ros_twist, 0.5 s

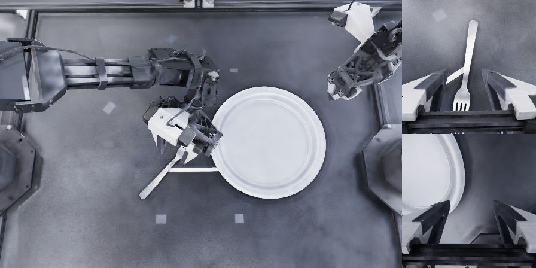R 147 -299 101, -13 22 -97, 48 -84 -25, 53. L 19 58 67, -53 35 -77, 54 84 1, 43. Camera -155 -3 790, 29 0 -96, -1 -100 0

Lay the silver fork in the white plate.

right_twist: {linear: {x: 0.000, y: 0.000, z: 0.000}, angular: {x: 0.00, y: 0.00, z: 0.00}}
right_gripper: {position: 0.052}
left_twist: {linear: {x: -0.005, y: 0.005, z: -0.018}, angular: {x: -0.01, y: 0.01, z: -0.23}}
left_gripper: {position: 0.044}
